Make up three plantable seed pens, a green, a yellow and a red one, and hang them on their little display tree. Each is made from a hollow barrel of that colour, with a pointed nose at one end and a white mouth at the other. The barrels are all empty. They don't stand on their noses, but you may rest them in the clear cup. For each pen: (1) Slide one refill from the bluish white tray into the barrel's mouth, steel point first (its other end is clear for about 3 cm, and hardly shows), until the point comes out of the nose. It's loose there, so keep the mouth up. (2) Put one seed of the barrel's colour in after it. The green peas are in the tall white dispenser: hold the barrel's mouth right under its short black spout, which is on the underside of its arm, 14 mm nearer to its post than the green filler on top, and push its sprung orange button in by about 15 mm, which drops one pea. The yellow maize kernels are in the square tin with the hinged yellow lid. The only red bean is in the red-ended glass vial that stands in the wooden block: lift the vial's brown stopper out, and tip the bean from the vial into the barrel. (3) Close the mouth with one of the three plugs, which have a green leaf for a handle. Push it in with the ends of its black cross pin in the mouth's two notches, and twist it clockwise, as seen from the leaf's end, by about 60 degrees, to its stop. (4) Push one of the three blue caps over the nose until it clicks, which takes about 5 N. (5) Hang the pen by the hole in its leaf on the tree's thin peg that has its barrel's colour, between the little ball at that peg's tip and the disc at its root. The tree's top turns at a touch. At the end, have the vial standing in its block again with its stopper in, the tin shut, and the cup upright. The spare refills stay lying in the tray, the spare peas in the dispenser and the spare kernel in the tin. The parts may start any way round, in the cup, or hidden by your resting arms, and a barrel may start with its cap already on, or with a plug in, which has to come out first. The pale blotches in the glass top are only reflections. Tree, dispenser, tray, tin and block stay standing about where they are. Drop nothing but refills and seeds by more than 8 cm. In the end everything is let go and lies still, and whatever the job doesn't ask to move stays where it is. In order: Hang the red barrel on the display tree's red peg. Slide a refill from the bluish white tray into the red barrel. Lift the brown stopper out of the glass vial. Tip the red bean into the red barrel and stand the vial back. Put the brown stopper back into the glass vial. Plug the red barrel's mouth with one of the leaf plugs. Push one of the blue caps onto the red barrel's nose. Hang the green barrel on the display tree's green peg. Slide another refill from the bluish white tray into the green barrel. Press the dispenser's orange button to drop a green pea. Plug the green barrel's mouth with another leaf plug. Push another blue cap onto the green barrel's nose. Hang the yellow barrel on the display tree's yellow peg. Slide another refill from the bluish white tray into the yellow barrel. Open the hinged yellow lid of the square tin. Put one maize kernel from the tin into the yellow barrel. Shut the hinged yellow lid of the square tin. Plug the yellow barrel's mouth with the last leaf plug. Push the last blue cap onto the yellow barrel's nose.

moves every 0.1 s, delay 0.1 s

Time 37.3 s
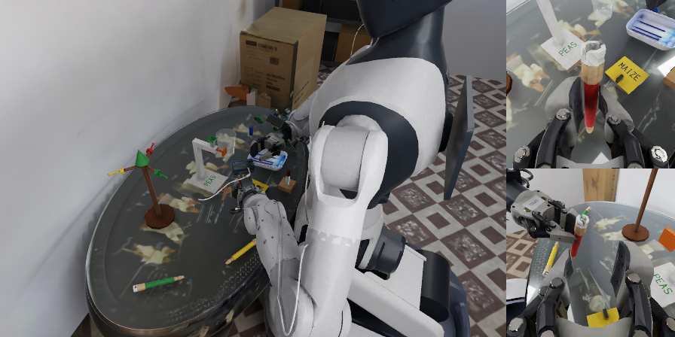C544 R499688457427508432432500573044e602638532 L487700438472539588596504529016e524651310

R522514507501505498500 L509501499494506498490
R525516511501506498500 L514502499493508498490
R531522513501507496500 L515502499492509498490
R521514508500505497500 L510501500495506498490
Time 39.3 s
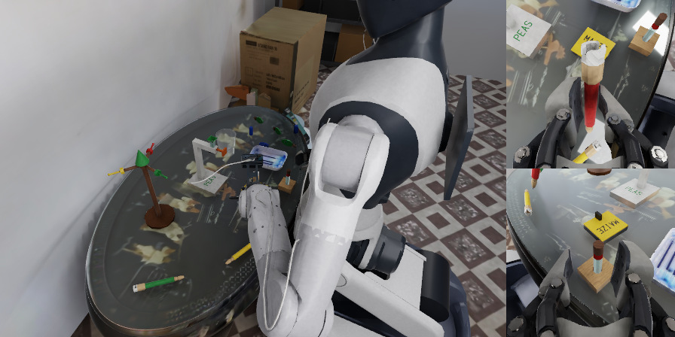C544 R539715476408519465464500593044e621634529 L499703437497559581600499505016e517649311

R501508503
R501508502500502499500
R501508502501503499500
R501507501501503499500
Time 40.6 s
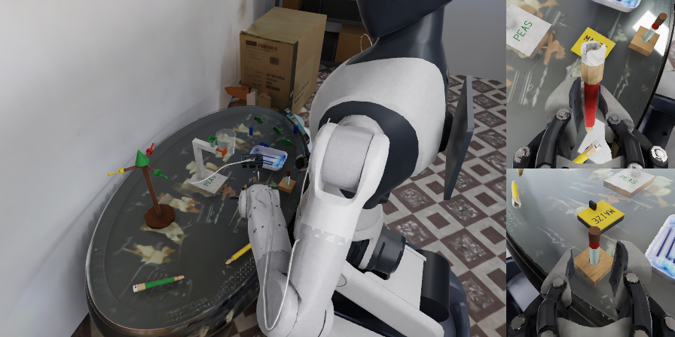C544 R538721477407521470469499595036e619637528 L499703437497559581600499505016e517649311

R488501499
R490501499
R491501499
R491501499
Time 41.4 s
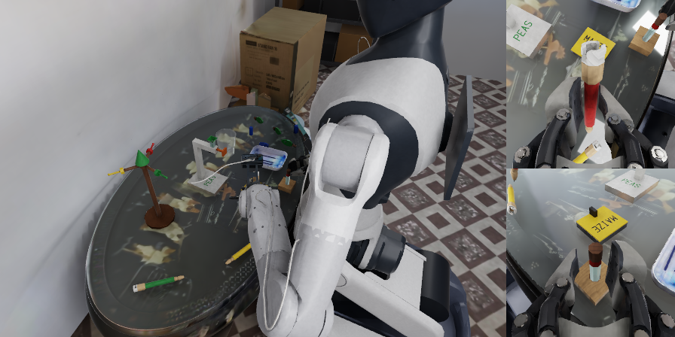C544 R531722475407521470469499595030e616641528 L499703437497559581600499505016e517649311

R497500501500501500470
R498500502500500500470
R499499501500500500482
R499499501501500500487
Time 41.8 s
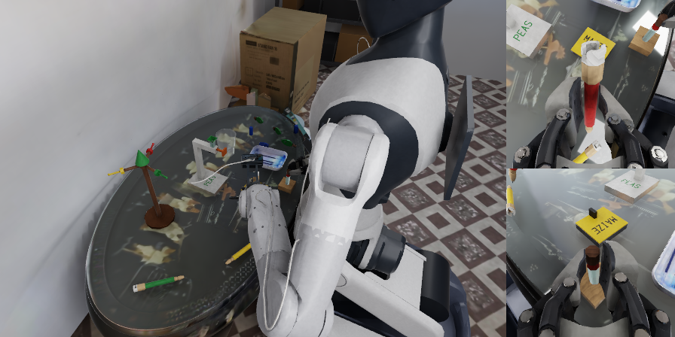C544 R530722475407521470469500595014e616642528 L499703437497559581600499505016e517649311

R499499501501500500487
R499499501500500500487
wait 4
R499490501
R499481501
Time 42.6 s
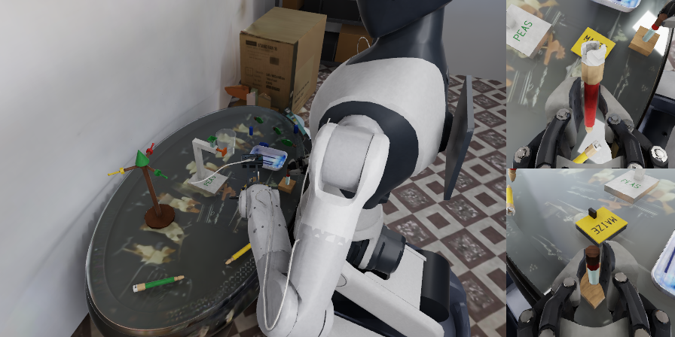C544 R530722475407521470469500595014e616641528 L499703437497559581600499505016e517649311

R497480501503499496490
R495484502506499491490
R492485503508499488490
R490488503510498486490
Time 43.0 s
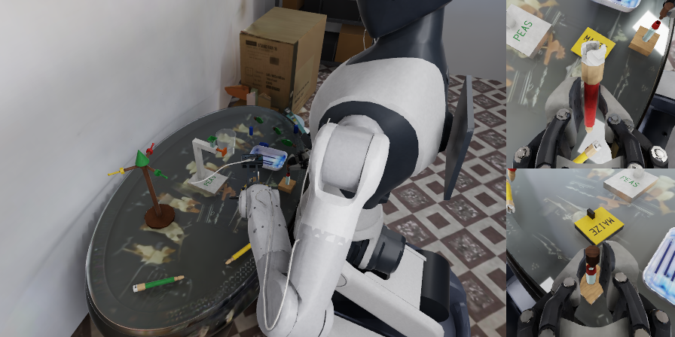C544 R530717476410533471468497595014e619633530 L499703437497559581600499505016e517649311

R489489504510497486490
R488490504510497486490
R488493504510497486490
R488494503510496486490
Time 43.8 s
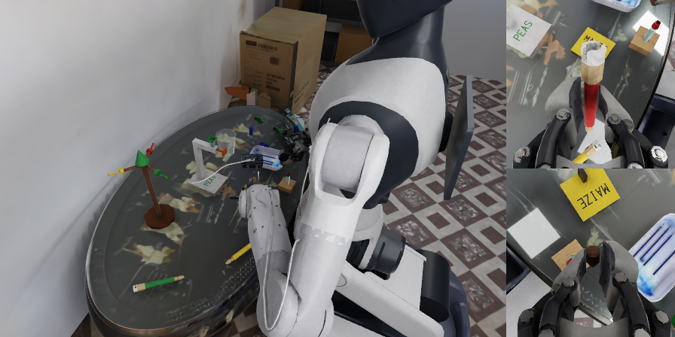C544 R524716480439577481456487589014e617628533 L499703437497559581600499505016e517649311

R486502503509496486490
R487505504509496485490
R488508504509496484490
R486509505509495485490e461524494
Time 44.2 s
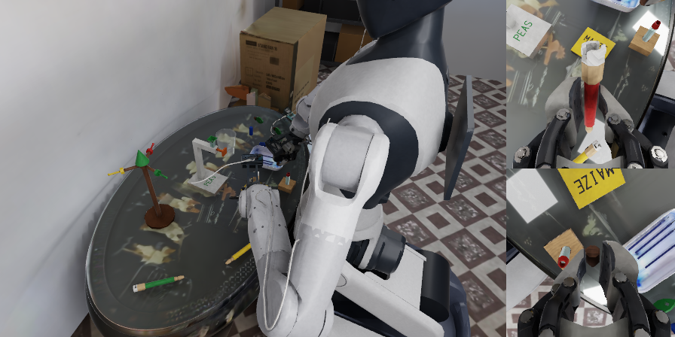C544 R521718481461591489447487584014e604635533 L499703437497559581600499505016e517649311

R487512505509495485490e460523491
R488515504508497484490
R489516504508496483490
R489517505508496483490
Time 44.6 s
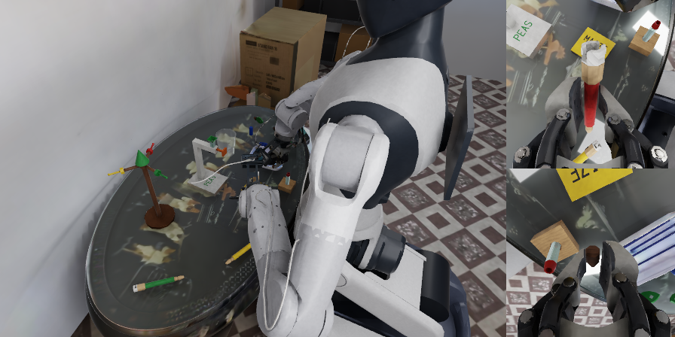C544 R517724483484599499439490579014e588643529 L499703437497559581600499505016e517649311

R490520505508496483490
R490522505508496483490
R492523505507497486490e456497483
R495521504505498490490e465492487
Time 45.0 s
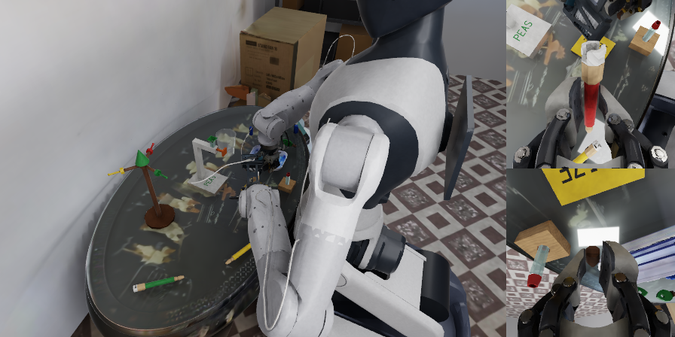C544 R514731484507599509433498574014e570647522 L499703437497559581600499505016e517649311

R496516507505498494490
R498514504503499497490
R500512501
R502511500e490491499
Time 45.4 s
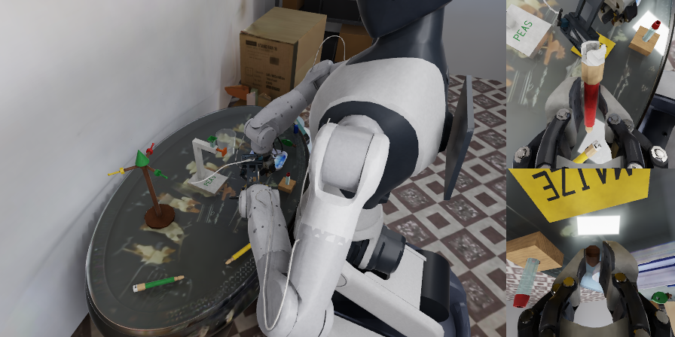C544 R512737485514598515432499573014e561645518 L499703437497559581600499505016e517649311

R501510499e488488500
R499507504
R500507502
R501508500
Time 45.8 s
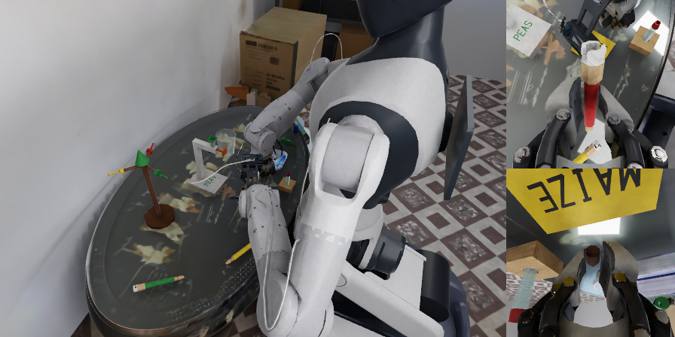C544 R512741485515598515432499573014e558643518 L499703437497559581600499505016e517649311

R501507500e492494498
R501505500500499499519e492492499
R499501503501499500519
R500500501500500500516
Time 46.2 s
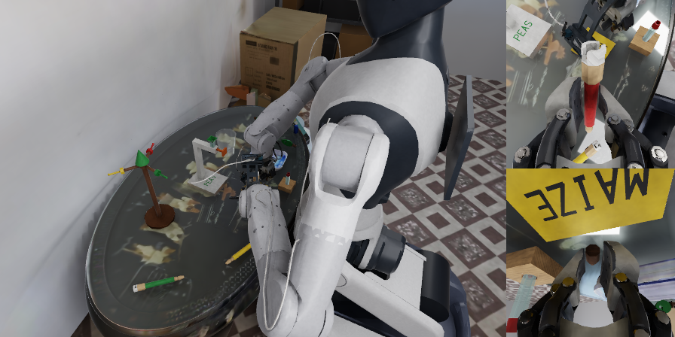C544 R512743485515598514431500573022e557642517 L499703437497559581600499505016e517649311

hold
hold
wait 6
R500479500500500502508
R500458500500501503508
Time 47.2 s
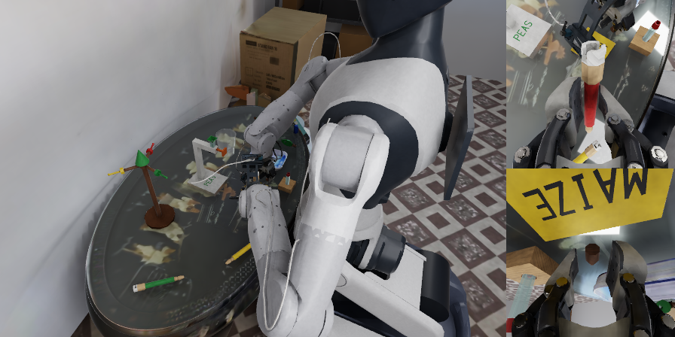C544 R513742485515598514432500573033e557641519 L499703437497559581600499505016e517649311

R497454499497502510506
R496461498495503516500
R501467499494504517500e535477526
R502468497494504518500e537479522
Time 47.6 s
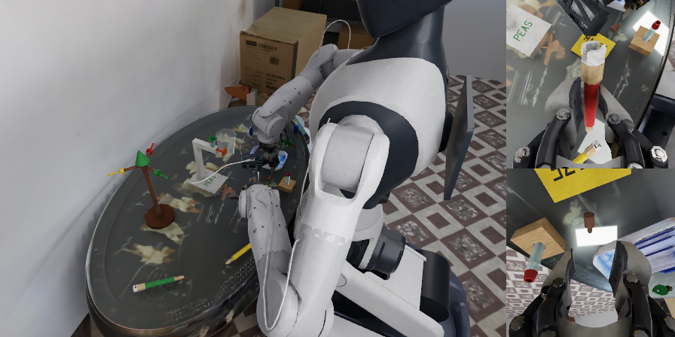C544 R513726485500600509435493576039e567634527 L499703437497559581600499505016e517649311

R504472499494504518500
R507476497493504518500
R508480497493504517500
R509482496492504517500
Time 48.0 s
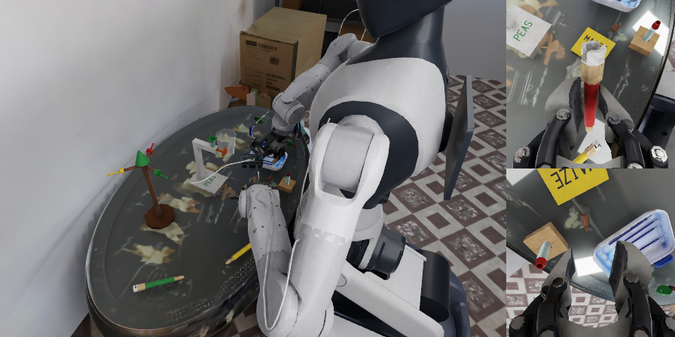C544 R514715485475597501443484581039e583628534 L499703437497559581600499505016e517649311

R511487496492504516500
R513490497492504516500
R515494496491503515500
R517497497491503515500
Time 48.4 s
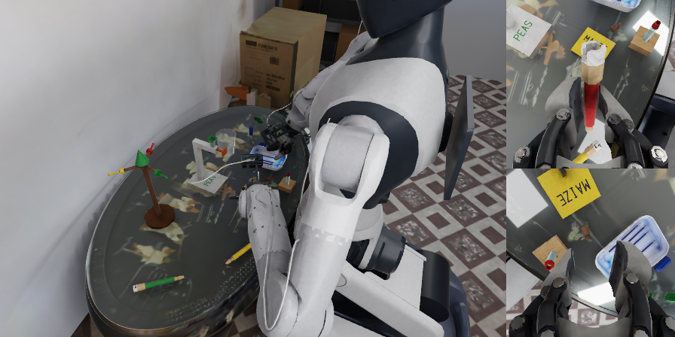C544 R516709484451587492452481586039e603625536 L499703437497559581600499505016e517649311

R519502497490504515500
R520505496490504514500
R522509496490503514500
R522512497490503514500
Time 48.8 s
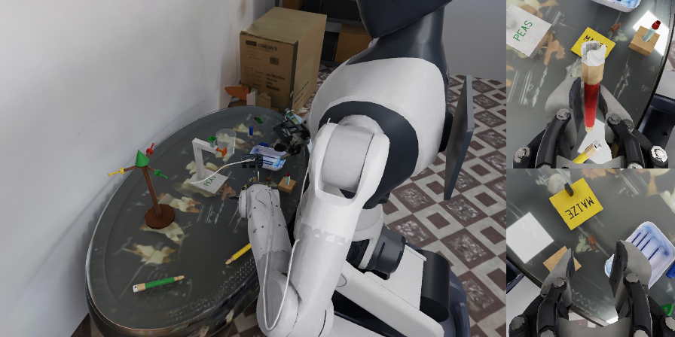C544 R521708482431570483460483590039e618622533 L499703437497559581600499505016e517649311

R525518499490503513500
R525520498490502513500
R528524498490502513500
R528527497490502513500
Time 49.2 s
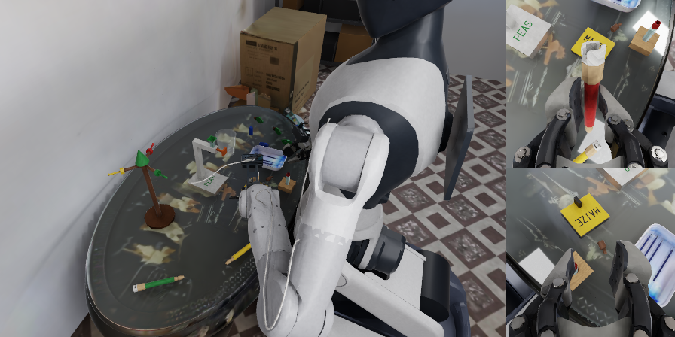C544 R529712481416548476467489594039e622623532 L499703437497559581600499505016e517649311

R527529496491501511500
R524528495493499509500
R520523496494499508500
R512515498497500503500e497516495
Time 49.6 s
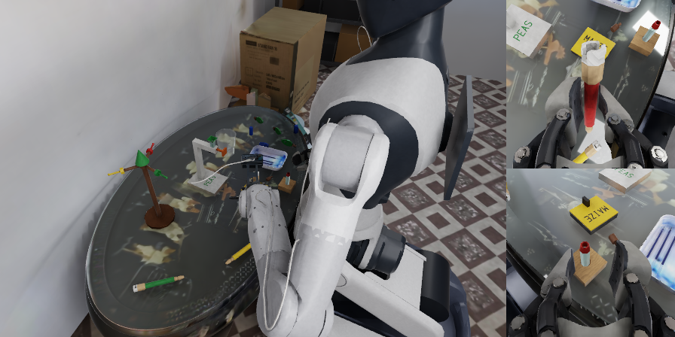C544 R537720480408529472470496595039e615632532 L499703437497559581600499505016e517649311

R505514497498499501500e499513495
R499512498498500502500
R499513498499500502500
R499510497
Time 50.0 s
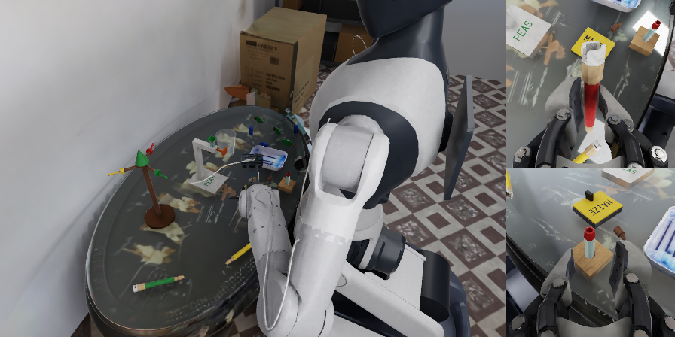C544 R539725479408525471470498595039e613638530 L499703437497559581600499505016e517649311

R499509498499500502500
R499508498
R500509498499500501500
R499508498
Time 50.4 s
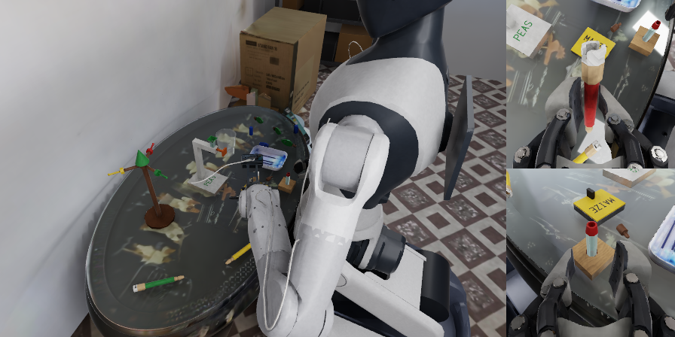C544 R538728478407522471470499595039e611642529 L499703437497559581600499505016e517649311

R499507498499500501500
R500503499
R501502499
hold
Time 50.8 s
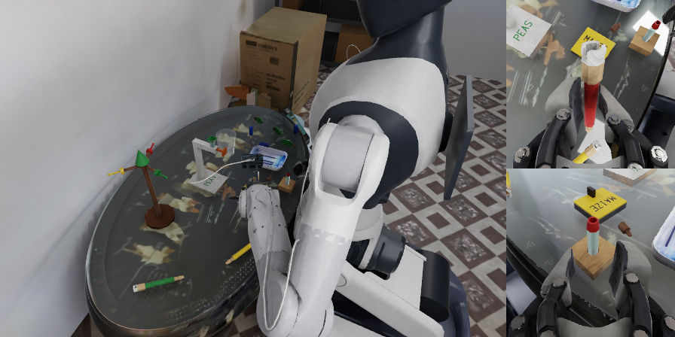C544 R538730478407521471470499595039e610644528 L499703437497559581600499505016e517649311

hold
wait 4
R492502498500500500490
R486503496500500500490
R484503496500500500493
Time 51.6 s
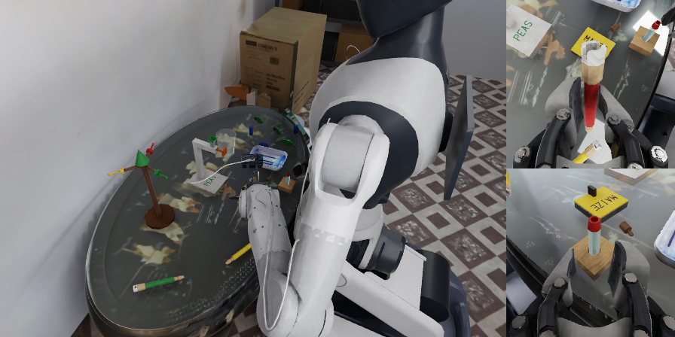C544 R537730477407521471470500595034e609645528 L499703437497559581600499505016e517649311

R489502499
R491502499
R492502499
R491501498
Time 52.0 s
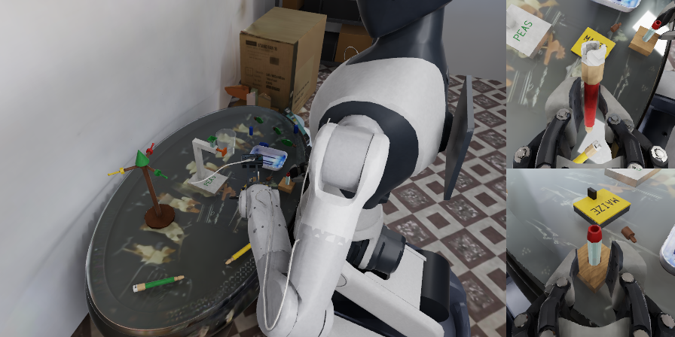C544 R533731475407521471470500595030e607647527 L499703437497559581600499505016e517649311

R492501499
R492501499
R492501499
R494500500
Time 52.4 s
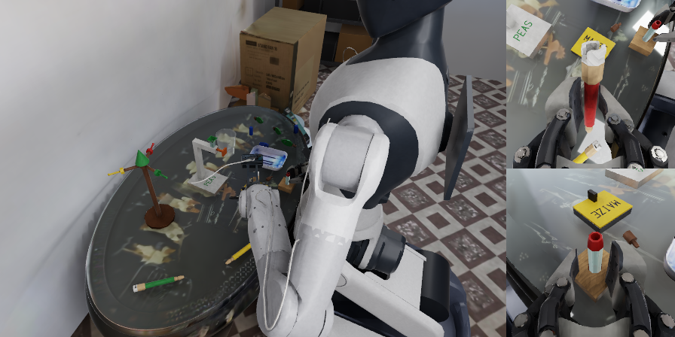C544 R530732475407521470470500595030e606648527 L499703437497559581600499505016e517649311

R497500501500500501470
R499500501501500500470
R499500500500500500482
R500500500500500500486
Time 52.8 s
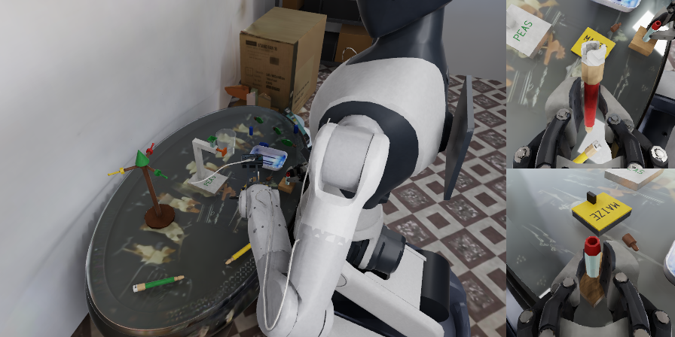C544 R529732475407521471470499595015e605648526 L499703437497559581600499505016e517649311

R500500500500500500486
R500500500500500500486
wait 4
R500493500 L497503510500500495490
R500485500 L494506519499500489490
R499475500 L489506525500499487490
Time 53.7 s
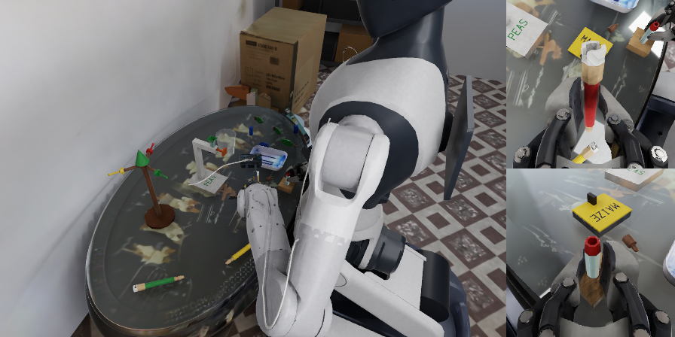C544 R529730475407521471470499595015e606647527 L499704440500559581600493505016e516650313

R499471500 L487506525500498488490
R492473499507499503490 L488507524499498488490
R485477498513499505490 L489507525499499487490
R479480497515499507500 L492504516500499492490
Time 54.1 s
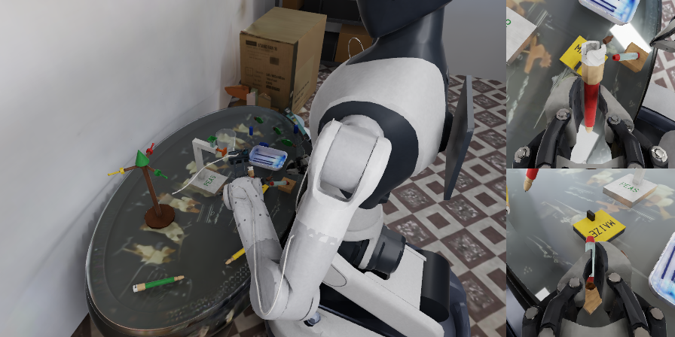C544 R527721474406521471469492595000e608641530 L496707449511559580596474506016e514657323

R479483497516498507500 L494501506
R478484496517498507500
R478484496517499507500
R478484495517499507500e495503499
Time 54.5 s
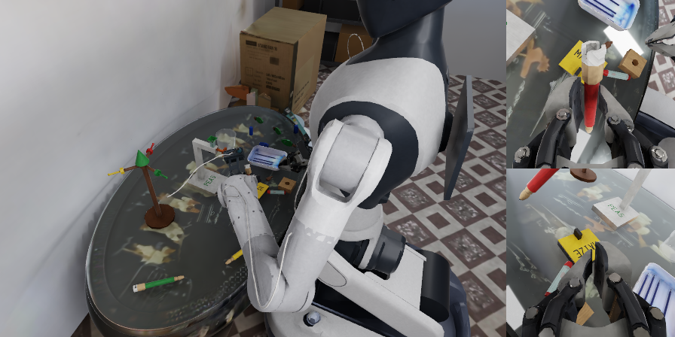C544 R518714473405518475470462588000e606641531 L494707451512559580595470507016e512659327

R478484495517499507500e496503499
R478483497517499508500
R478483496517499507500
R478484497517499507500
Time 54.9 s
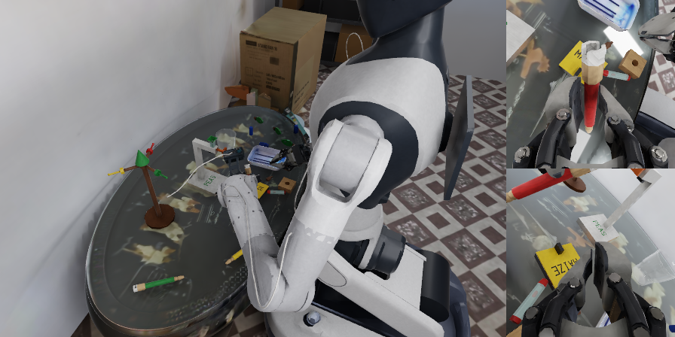C544 R510709472404515477473441576000e603642530 L494707452512558580595470507016e512659327

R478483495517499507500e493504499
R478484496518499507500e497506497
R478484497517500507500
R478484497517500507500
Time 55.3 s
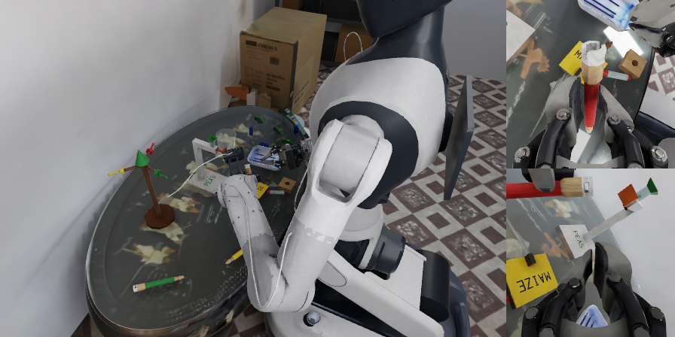C544 R502703471403511478479421557000e599643530 L494707452512558580595470507016e512659327

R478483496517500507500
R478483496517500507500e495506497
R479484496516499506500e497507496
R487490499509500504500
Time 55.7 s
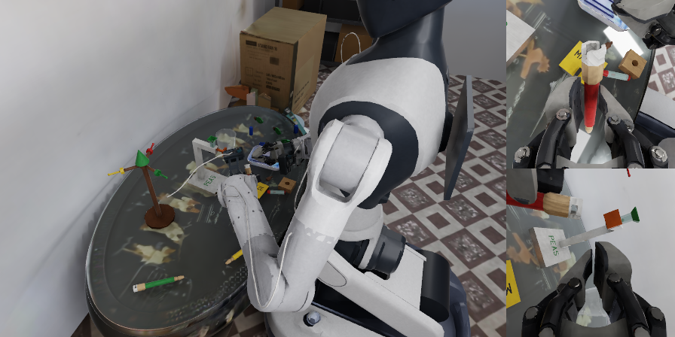C544 R493697469402506480487407535000e595644529 L494707452512558580595470507016e512659327

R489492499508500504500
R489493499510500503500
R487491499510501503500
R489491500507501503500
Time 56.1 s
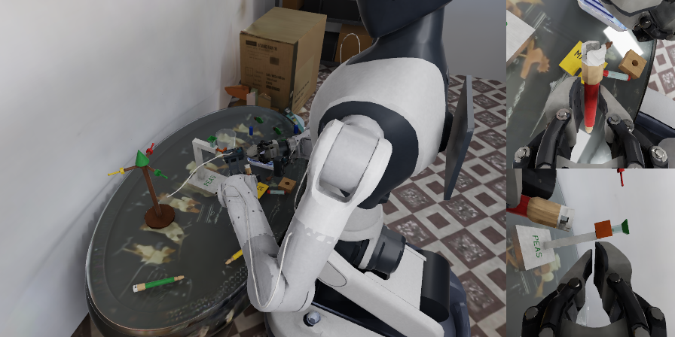C544 R489694468402504480491403521000e594646529 L494707452512558580595470507016e512659327

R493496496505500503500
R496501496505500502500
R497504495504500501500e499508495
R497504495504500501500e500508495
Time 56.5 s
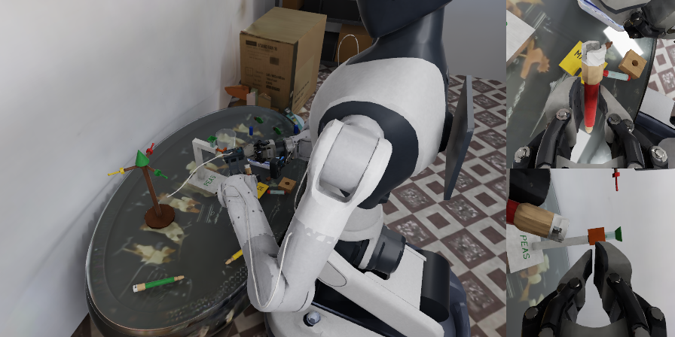C544 R486693467402502481495401514000e591647528 L494707452512558580595470507016e512659327

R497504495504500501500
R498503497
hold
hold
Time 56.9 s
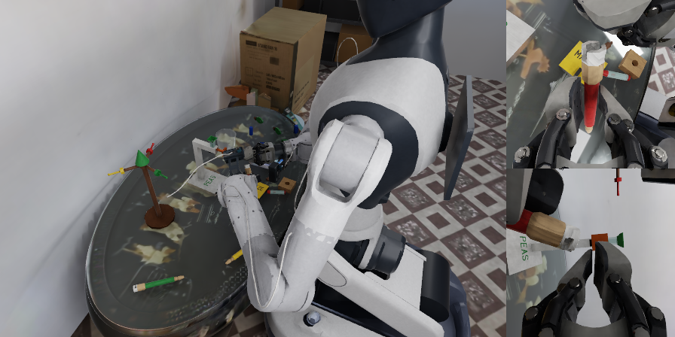C544 R485694465402502481496401510000e591649527 L494707452512558580595470507016e512658327

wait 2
R509507505496501494524 L495497486500501506490
R518514509492503488524 L490494472501501511490
R516511507494502491518 L492496475500500508490
R516510505494501490500 L494497475500501508490
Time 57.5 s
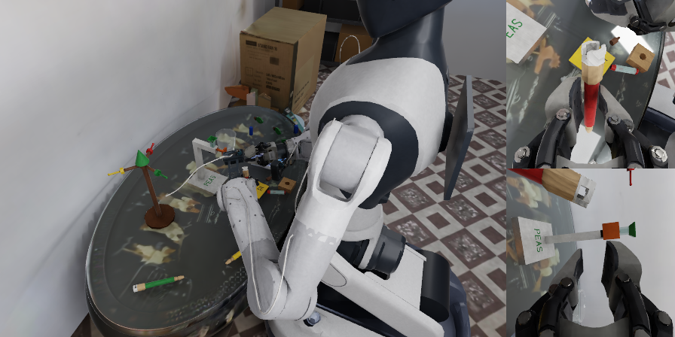C544 R489698468402510483487402516022e594647528 L491706446508559581597478506016e512655321

R519514508492503486500 L490494471501501511490
R514509506494502491500 L492497476499501508490
R513508504494502491500 L493497476499501508490
R517513507492504487500 L490494471501501511490
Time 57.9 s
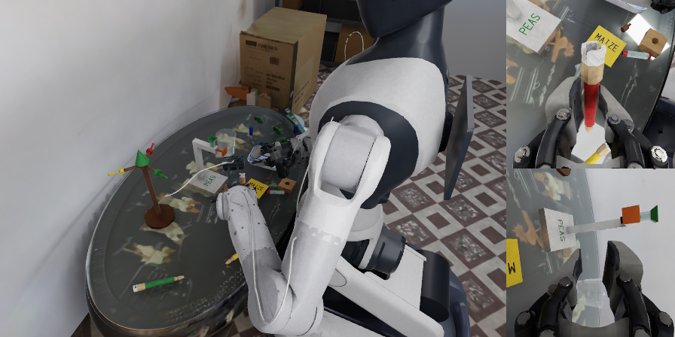C544 R495703470404524484473407525023e599644530 L488704436502559581599490505016e513648313

R514507505494503491500 L493497475500500508490
R513507505493503491500 L499500489499500503490
R516512506491505486500 L502500498
R518513508491507485500
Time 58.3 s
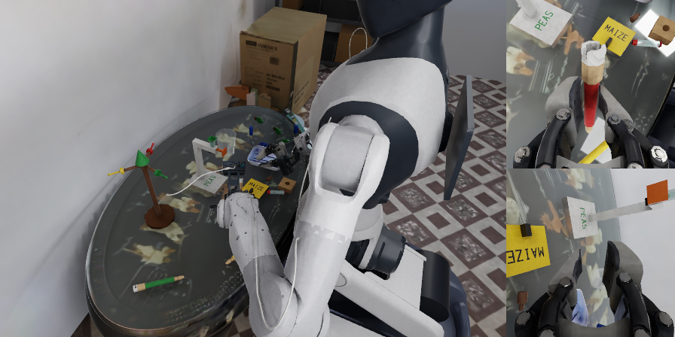C544 R501708473409539486459417537023e602641531 L486703429497559581600499505016e514643307

R516510507491508486500
R515511506492508485500
R514509505492508485500
R512508504492509486500e506500499
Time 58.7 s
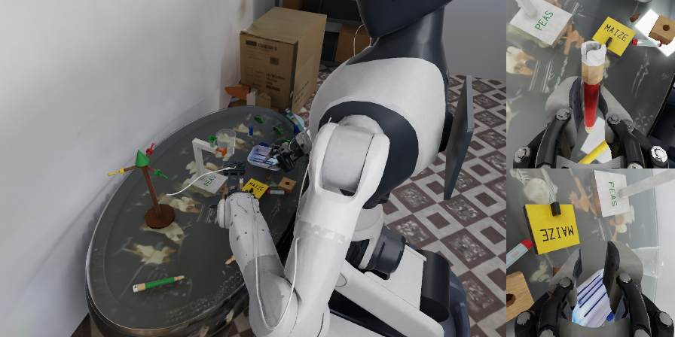C544 R508715475419558490446433552023e605638532 L486703429497559581600499505016e514643307

R511508504493510487500e504502499
R512509502493511486500
R511509500493511486500
R508507498493511487500
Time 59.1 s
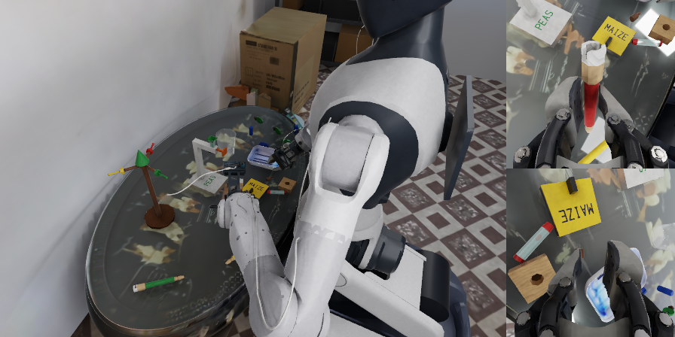C544 R514720477432574495443452566023e606639531 L486703429497559581600499505016e514643307

R506506499494511487500
R505505499495511487500
R504504498496512487500
R503505498497513487500
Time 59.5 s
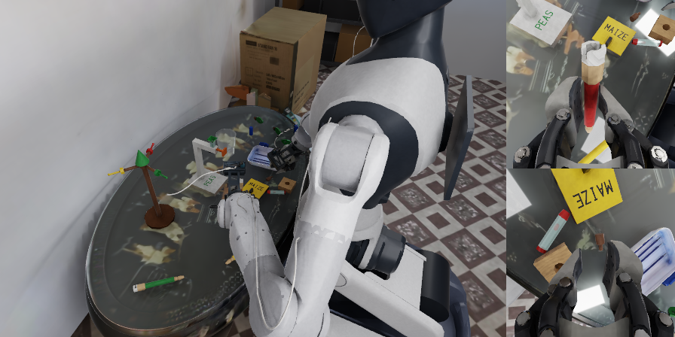C544 R518723477449586499447469579023e601641531 L486703429497559581600499505016e514643307

R501505497497513487500
R500504497497514487500
R499504497498514488500
R499504495499514488500e477515490
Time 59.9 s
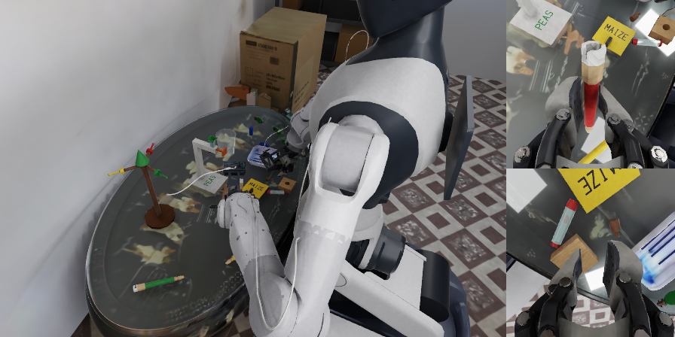C544 R521726475468595503458483589023e593646528 L486703429497559581600499505016e514643307

R499504495500514488500
R498503492500515488500
R498503492500515487500
R495501492501514488500
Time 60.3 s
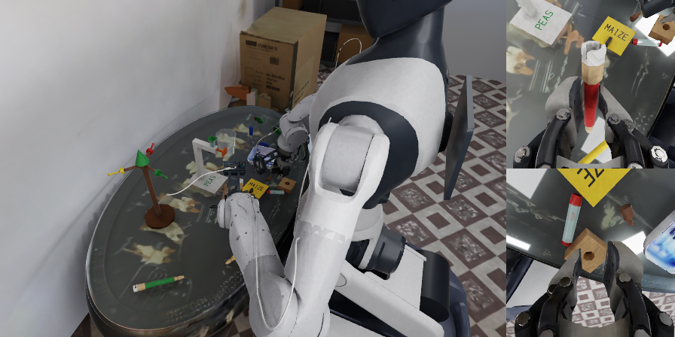C544 R522728472488599508475489596023e582651523 L486703429497559581600499505016e514643307

R494501492502514488500e460495490
R493501490503515488500e450482492
R492500494505514488500
R493504499505509492500
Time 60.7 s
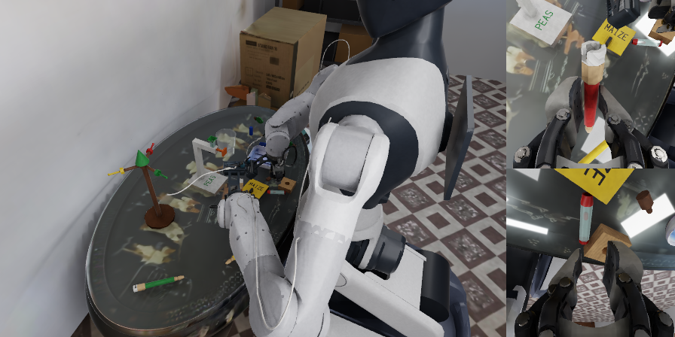C544 R521729467509599510495490599023e567650519 L486703429497559581600499505016e514643307

R495508501503504497500
R500509500501503498500e488492497
R501508499501502498500e487490498
R498506503502501498500
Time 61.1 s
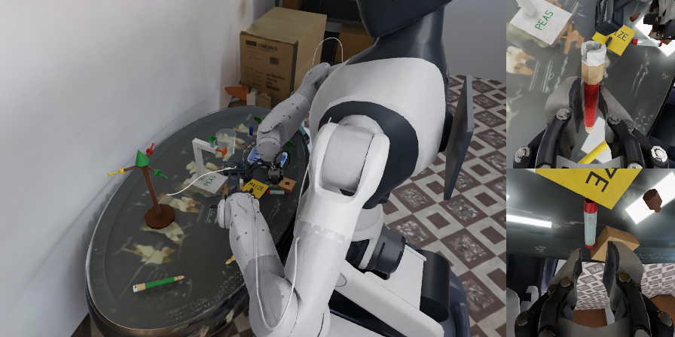C544 R519731466515598512501488599023e559647516 L486703429497559581600499505016e514643307

R498507501501502498500
R499507500501502498500
R500505499e491492498
R501502499e492491500
